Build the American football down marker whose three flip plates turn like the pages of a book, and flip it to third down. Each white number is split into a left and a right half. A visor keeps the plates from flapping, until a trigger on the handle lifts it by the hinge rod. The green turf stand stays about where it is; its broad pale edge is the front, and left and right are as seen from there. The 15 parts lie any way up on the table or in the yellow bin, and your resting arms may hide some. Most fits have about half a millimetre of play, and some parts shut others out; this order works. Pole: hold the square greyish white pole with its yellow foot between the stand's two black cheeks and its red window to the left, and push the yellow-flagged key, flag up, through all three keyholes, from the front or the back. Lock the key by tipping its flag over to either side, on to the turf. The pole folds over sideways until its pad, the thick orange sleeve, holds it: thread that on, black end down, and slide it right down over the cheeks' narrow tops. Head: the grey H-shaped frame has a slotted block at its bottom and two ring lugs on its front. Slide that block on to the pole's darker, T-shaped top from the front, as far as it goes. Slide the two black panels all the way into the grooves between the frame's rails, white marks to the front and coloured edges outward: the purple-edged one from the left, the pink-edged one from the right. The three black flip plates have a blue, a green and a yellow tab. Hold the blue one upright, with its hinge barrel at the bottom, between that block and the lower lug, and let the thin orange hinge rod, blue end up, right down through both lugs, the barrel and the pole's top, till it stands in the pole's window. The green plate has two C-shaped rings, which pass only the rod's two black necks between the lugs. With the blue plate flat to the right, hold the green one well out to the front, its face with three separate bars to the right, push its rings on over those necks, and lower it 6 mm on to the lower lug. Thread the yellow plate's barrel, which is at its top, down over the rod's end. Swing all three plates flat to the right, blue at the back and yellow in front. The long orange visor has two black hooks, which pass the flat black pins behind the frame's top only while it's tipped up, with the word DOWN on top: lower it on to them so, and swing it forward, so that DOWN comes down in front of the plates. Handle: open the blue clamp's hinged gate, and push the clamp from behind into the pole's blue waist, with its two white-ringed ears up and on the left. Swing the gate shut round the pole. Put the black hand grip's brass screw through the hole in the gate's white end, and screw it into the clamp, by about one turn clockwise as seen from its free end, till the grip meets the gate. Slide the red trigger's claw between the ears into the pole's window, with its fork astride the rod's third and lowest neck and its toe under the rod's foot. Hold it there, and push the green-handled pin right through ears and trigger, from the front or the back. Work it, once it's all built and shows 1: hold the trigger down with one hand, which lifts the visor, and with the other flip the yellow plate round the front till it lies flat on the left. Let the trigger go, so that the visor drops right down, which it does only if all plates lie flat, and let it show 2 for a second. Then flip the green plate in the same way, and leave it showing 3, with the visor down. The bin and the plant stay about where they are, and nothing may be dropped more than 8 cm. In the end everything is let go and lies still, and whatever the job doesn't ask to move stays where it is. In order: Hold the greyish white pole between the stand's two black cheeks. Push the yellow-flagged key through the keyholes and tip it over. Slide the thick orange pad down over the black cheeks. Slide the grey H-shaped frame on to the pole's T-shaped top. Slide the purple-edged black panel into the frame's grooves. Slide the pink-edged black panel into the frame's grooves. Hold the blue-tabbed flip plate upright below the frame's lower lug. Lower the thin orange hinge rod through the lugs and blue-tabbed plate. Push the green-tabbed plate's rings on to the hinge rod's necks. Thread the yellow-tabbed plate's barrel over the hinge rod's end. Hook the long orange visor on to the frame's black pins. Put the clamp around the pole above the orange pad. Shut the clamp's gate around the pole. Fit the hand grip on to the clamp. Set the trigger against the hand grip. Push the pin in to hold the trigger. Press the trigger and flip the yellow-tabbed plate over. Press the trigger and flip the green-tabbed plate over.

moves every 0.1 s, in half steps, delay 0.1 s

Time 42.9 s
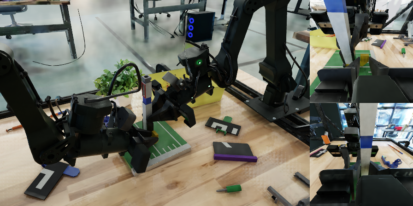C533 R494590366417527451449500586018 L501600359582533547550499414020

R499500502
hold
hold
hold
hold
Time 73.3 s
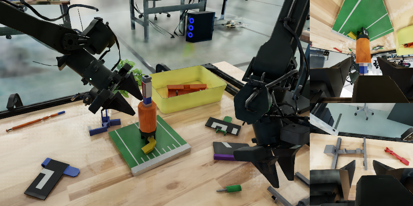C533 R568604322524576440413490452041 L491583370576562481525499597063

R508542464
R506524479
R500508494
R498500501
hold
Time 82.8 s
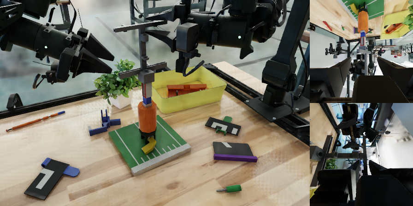C533 R496533374405501532499400501023 L478553366591541507492500600063

hold
hold
hold
R521498494
R540500486
R547504484
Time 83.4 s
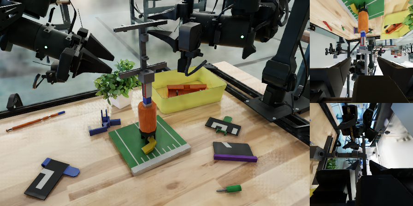C533 R500532372405501532500400501023 L478553366591541507492500600063

R545504483
R524516476510492493500
R507526467520482484500
R501552448534468473500
R507570433542460467500
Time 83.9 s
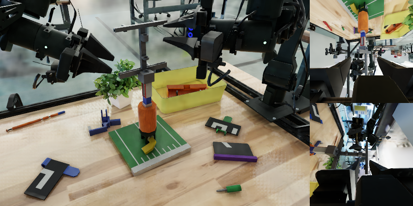C533 R506536366403505525493401492023 L478553366591541507492500600063

R517586430547456461505
R526594432548454457505
R541600440545452455505
R551602447545452455500
R565604460543452454500
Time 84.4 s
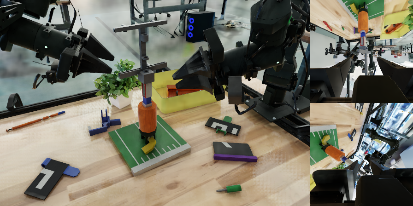C533 R514561349409540491471422444029 L478553366591541507492500600063

R574604470542454452500
R587602483540454451505
R593598491538454451505
R602588506535458450505
R607582516537460448500
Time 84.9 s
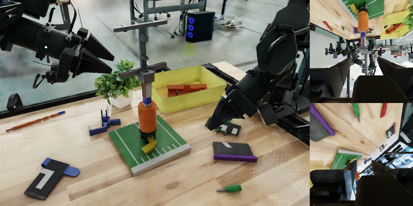C533 R535585345441579481475460412035 L478553366591541507492500600063

R610568528532462447500
R612558534530464447500
R591540532523474458500
R571526527518482468500
R534510515508490485500
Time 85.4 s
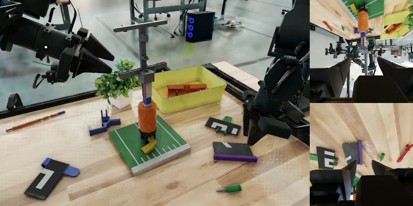C533 R559597353480598491489489401036 L478553366591541507492500600063

R512504505503496495500
hold
hold
hold
R494526500
R486550496499500504500
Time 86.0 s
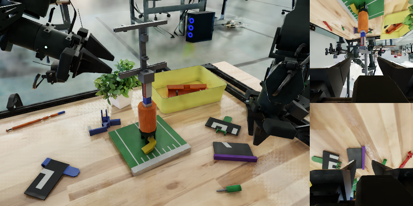C533 R561599353483598492490490401036 L478553366591541507492500600063

R486562496
R486558494499500504500
R491534497
R498510499
hold
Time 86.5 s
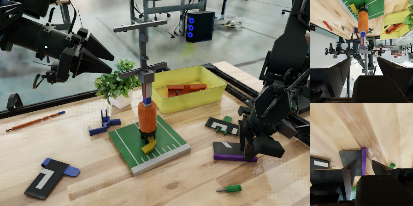C533 R558610352480598491490489401036 L478553366591541507492500600063

hold
hold
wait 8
R498508499
R497514497
R499512496502500501464
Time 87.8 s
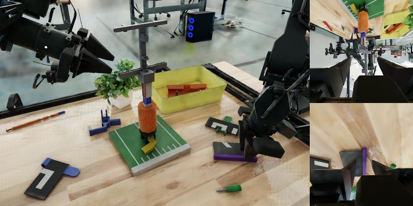C533 R558611352480598491490489401036 L478553366591541507492500600063

R500504500502500501464
R502502499500500500477
R502504501499500498492
R503504503499500498492
R503504503501500498492
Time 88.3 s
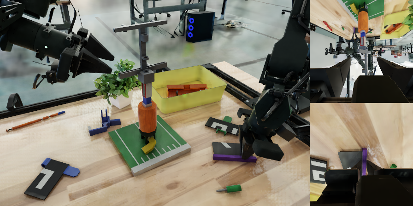C533 R557611351479597491490489401009 L478553366591541507492500600063

R503502503
R503502503
R502502501
R502502501
R502502501
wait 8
R501474502 L496502495514504506500
R501448502 L491504490529508512500
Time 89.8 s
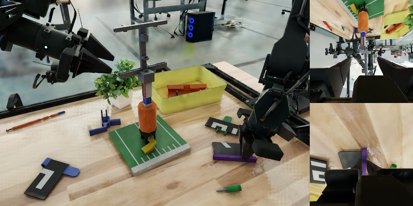C533 R557610351479597491490489401009 L478553366591542507493499600063

R471434488503506510492 L495506474550516521495
R440434472502514520492 L502510464564522527495
R409438460503520530492 L507514454570528532493
R395442456504524534492 L507512454570530532500
R386440454502526537492 L506510450570532532494
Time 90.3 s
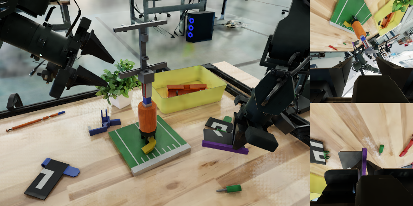C533 R542595344463593498481490402009 L478555357581556514520449584056

R385440457502528537492 L504508451570532532500
R384438461502530537492 L502508451568532532494
R385436465501530539492 L500504452568534532500
R385432471502532541492 L497502453568536532494
R386432473502534543492 L495496454568536532500
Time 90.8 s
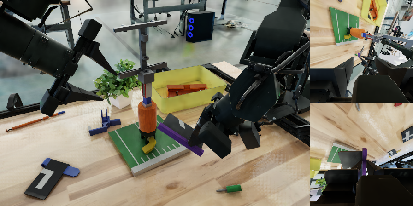C533 R513581335436576513461483409009 L479556345571565527557424531048

R386428479501536548492 L491494457566536533494
R389428485500536548492 L490492459563534531500
R415442494501530539492 L491492469549526525500
R439456497500522529492 L493492477536520516500
R471478500500512515492 L497496488517510508500
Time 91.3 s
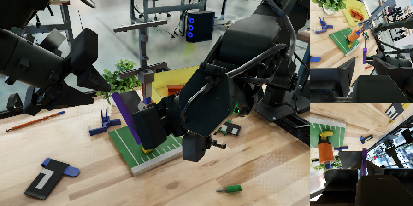C533 R489567331420550533447468421009 L477553335565565539575437478042

R491490498500504506492 L499500496505502503500
hold
hold
hold
hold
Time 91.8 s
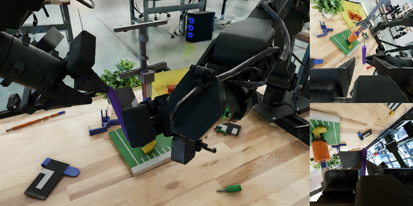C533 R488566331419548535447466422009 L477553335565565540575439476042

L514512506
L527522515499500496500
L530528518
L528526517499500496500
L522520512
L517516509
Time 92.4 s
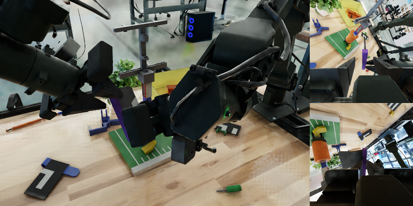C533 R488566331419548535447466422009 L483559339567563539574437476042

L507506504500500500460
L502504501500500500460
L500500500500500500471
L500502500500500500489
L500500500500500500489
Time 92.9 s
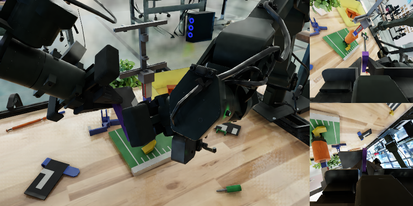C533 R488566331419548535447466422009 L484560339567563539574437476012

L500500500500500500489
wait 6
R500500500500500500514
R500500500500500500513
R521490492500500500510
R542478481
R550470479
R547472482
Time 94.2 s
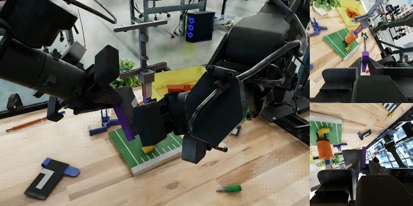C533 R493563329419548535447466422020 L484560339567563539574437476012

R528464510502492493500 L491496505506510507490
R511454538506482486500 L480494510514520513490
R506438571512468484500 L469478522528534519490
R515426585514458483500 L463464532542544521490
R530424593520448490500 L460448541554546520490
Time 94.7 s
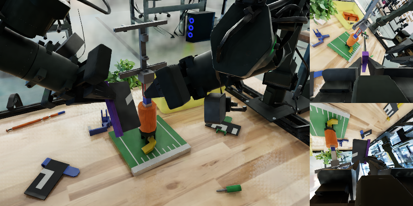C533 R499549339419554522460476411020 L479556344568565536572452451012

R538428595522444498500 L460440543559544516490
R549440590526442509500 L463436544560536514490
R555448588528442519500 L465434544560528512490
R546464564525454520500 L474446533548520507490
R535478542520468517500 L481462522535514506490
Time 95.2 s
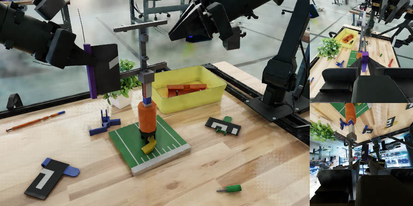C533 R510533361412546493507497400020 L470542354573554543555492417012

R518490518509486508500 L493480510518506503490
R506498507505496503500 L499492502506502500490
hold
hold
hold
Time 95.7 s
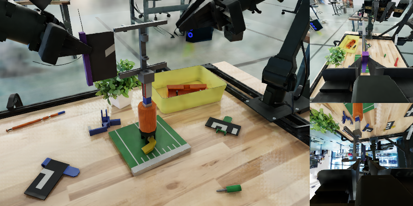C533 R512532364411544489512501401020 L470539355574551544552498415012

hold
L498500501501500498490
L498502501503500495490
hold
hold
hold
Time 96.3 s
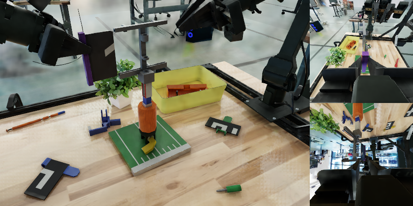C533 R512532364411544489512501401020 L469539355575549545552498415012

hold
hold
hold
hold
hold
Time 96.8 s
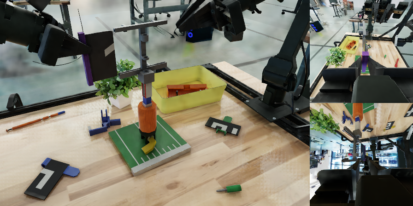C533 R512532364411544489512501401020 L470539355575549545552498415012

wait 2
L504498501
L507498504
L510498505
L507498504
L507500504
L507500504
L510500505
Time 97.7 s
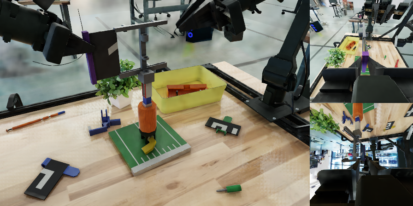C533 R512532364411544489512501401020 L472539356575549545552498415012

L509498503
L508498506
L508500506
L508498506
L507498504
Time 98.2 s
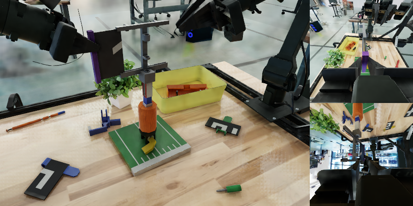C533 R512532364411544489512501401020 L474539358575549544552498415012

L508500506
L508500506
L509500508
L507498504
L507498504
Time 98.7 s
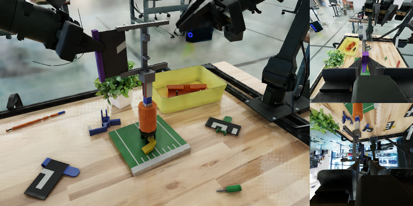C533 R512532364411544489512501401020 L475539359575549545552498415012

L508498506
L510500505
L508498506
L508500506
L510498505
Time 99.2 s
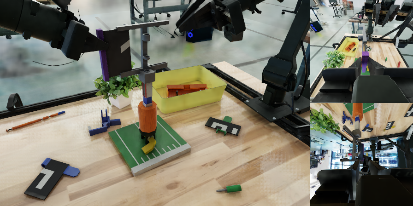C533 R512532364411544489512501401020 L477539360575549545552498415012

L510498505
L507500504
L507498504
L509498503
L500500500
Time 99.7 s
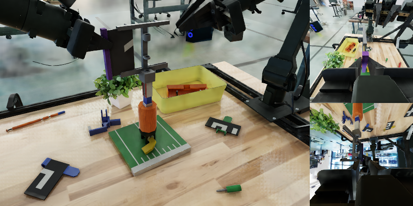C533 R512532364411544489512501401020 L479539361575549545552498415012

L500500500
hold
hold
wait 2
L503498503
L508498506
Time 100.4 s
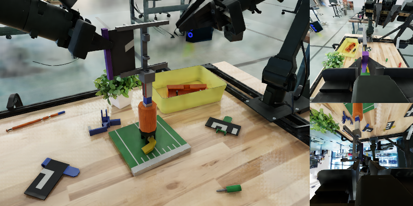C533 R512532364411544489512501401020 L479539361575549545552498415012

L510498505
L510498505
L507500504
L507500504
L510498505
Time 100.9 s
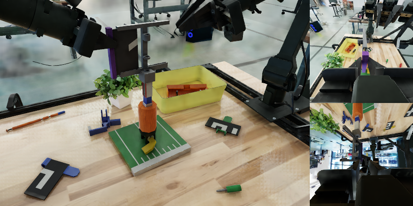C533 R512532364411544489512501401020 L481539363575549545552498415012

L510498505500502500490
L508500506
L508500506
L510498505
L509498503
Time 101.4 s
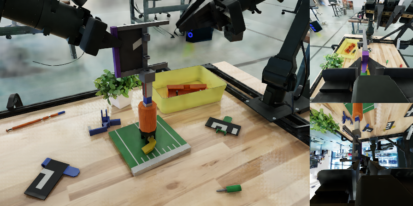C533 R512532364411544489512501401020 L483539364575549544552498414012

L500500500
L500500500
hold
hold
hold
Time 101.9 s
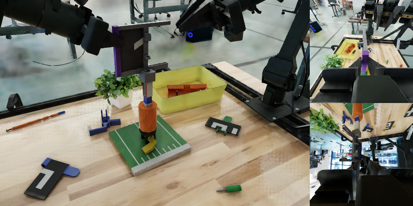C533 R512532364411544489512501401020 L484539364575549544551498414012

hold
hold
L502500499500500500517
L500500500500500500517
L499502502500500500514
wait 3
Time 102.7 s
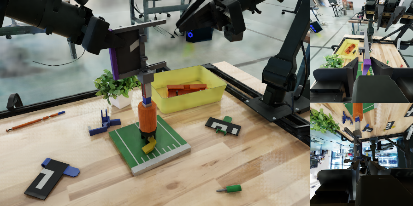C533 R512532364411544489512501401020 L484539365575549544552498414027

hold
L485490490
L469482480
L462478478
L463480480
L490500459487502504500
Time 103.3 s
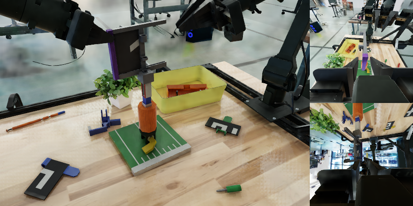C533 R512532364411544489512501401020 L477535360575549544552498414027

L514522440472502504500
L544548416463506509500
L560566405463510515500
L563574396466512520500
L556574394469512522500
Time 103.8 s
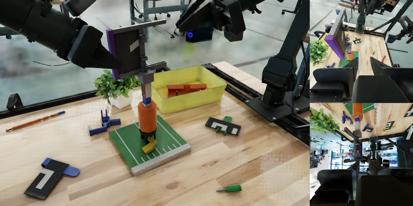C533 R512532364411544489512501401020 L486545342572564526548481414027

L548576394474512524506
L541576390476512526506
L532578388481510527505
L526578388483510528500
L514578385488510529500
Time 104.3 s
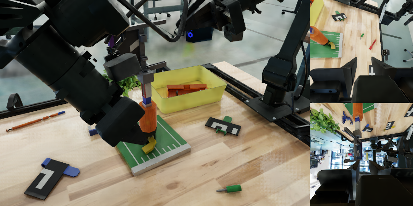C533 R512532364411544489512501401020 L497566311555583503544474414033

L507578383490510530500
L495582385494508529500
L488580387498508528500
L478580390500508529500
L470580392502510529500
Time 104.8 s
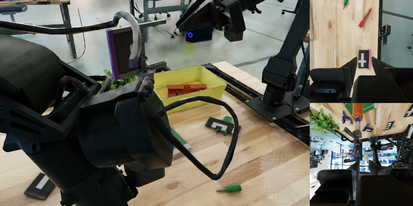C533 R512532364411544489512501401020 L494586282532595496543482412034

L470564413504508522505
L474550435505506515505
L487524469502502508500
L495510491
hold
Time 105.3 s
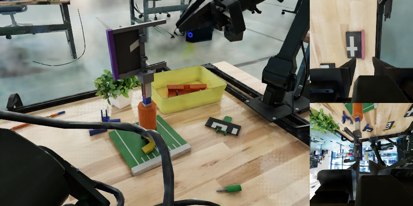C533 R512532364411544489512501401020 L489597269520598498542489410038

hold
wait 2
L508524500
L512548499498500499500
L512558499
L512556499
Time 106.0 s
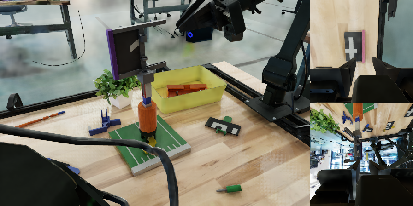C533 R512532364411544489512501401020 L491604269521598497542488410038

L508534500
L502512499
hold
hold
L500506500498500499500
L502514501495498497500
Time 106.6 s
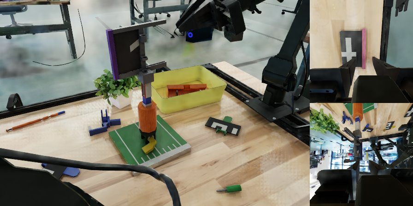C533 R512532364411544489512501401020 L492608269521598497542488410038

L502510501495498497462
L500504500498500501462
L498502499500502500475
L499500498500500500491
L500500500500500500491
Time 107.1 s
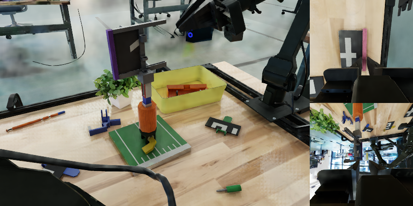C533 R512532364411544489512501401020 L492610269522597494542485410009

L500500500500500500491
hold
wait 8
R501500498485506498500 L499472502
R505498494470514496500 L501444504
R508498493448526494500 L531436528509492489491
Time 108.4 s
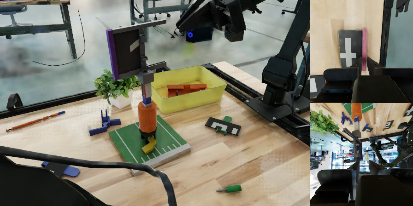C533 R513532363411544489510495401020 L492607269522597495542486410009

R509496489436532494500 L556448555519482480491
R511496488429534492500 L577454584529474473491
R511496488427536492500 L583456597533470470491
R513496488427536492505 L580450604535468469491
R513494488426536495505 L572444604535466469491
